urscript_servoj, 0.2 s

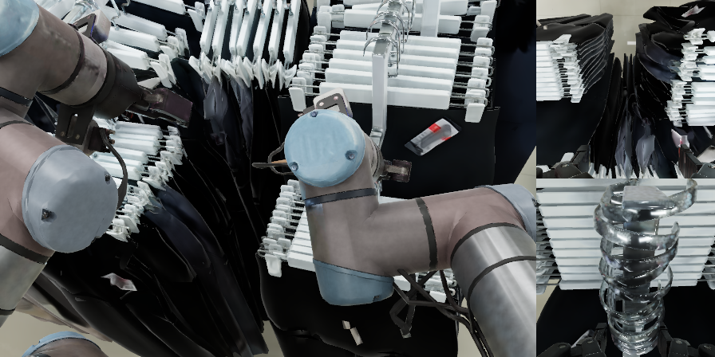R joints 114 -99 120 -144 -103 21, 448 30 1228, 58 0 -82, 0 100 0, 54. L joints 73 -126 112 -103 -82 -14, 376 309 1367, 48 -1 -88, 1 100 -1, 88. Camera -37 -91 1860, 53 33 -78, 33 -93 -17
servoj([1.9917, -1.7256, 2.0997, -2.5107, -1.8047, 0.3618]) # right
rq_move(98) # right
servoj([1.2669, -2.1996, 1.9499, -1.7966, -1.4377, -0.2525]) # left
rq_move(0) # left

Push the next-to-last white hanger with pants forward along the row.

servoj([1.9972, -1.7353, 2.1038, -2.5039, -1.8061, 0.3670]) # right
rq_move(129) # right
